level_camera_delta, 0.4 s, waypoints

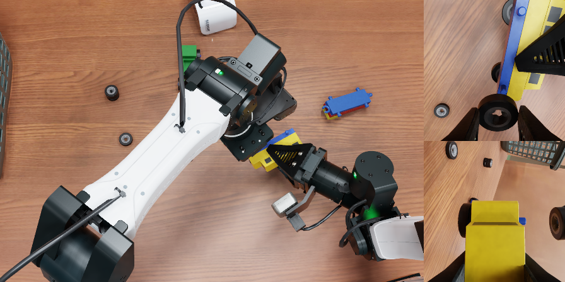R 126 799 261, -81 21 55, -24 -97 1, 31. L 72 743 261, 25 97 5, 60 -12 -79, 27. Camera 916, 2 94 33, 100 -2 0

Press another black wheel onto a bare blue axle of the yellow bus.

R500500500500500500469 L509517495496502500497
